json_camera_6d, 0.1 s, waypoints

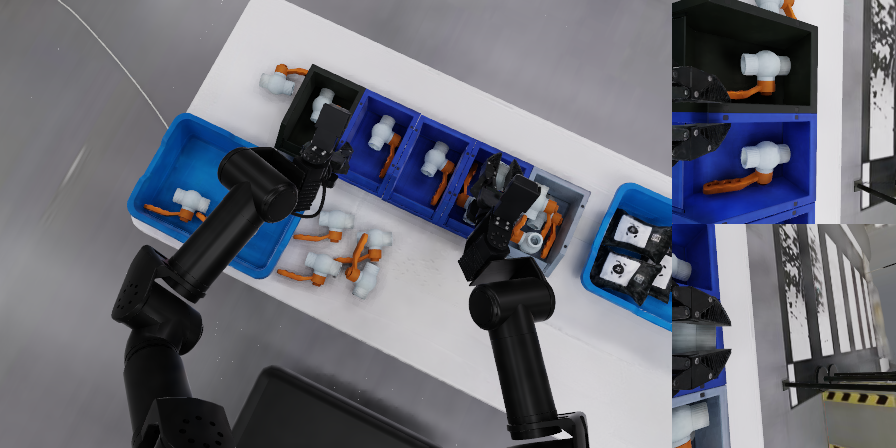R 320 -113 1330, 30 -68 67, 90 44 5, 28. L 4 -155 1398, 25 -35 90, 90 43 -8, 23. Camera 1410, 0 -19 -98
{"right": {"position": [0.320, -0.113, 1.330], "rotation": [0.327, -0.581, -0.745, 0.896, 0.441, 0.050], "gripper": 0.028}, "left": {"position": [0.004, -0.155, 1.398], "rotation": [0.356, -0.833, -0.424, 0.902, 0.425, -0.079], "gripper": 0.023}}

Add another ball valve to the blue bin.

{"right": {"position": [0.321, -0.114, 1.353], "rotation": [0.320, -0.590, -0.741, 0.900, 0.434, 0.044], "gripper": 0.000}, "left": {"position": [0.003, -0.154, 1.401], "rotation": [0.358, -0.832, -0.424, 0.900, 0.429, -0.082], "gripper": 0.000}}
